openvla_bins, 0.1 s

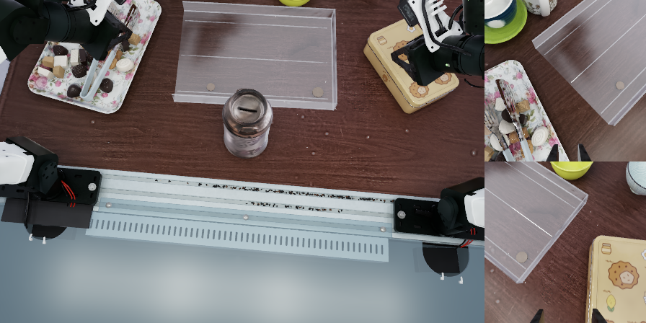R 291 -197 723, -34 -28 90, 83 -54 15, 35. L -217 -238 734, 44 -19 88, 71 68 -20, 15. Camera 817, 2 -30 -95

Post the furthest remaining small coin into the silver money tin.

128 128 128 128 128 128 95 128 128 128 128 128 128 43
